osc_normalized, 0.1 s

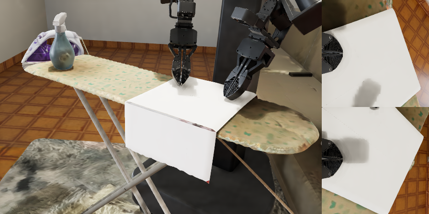R 250 -8 22, 44 27 -86, 53 -85 1, 0. L 250 148 23, 47 -24 -85, -43 -90 2, 0. Camera 1006 416 336, -76 -49 -42, -56 83 4

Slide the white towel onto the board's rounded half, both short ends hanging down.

[-0.002, 0.026, -0.002, -0.001, -0.001, 0.004, 1.00, -0.005, 0.026, 0.000, -0.005, 0.000, -0.001, 1.00]
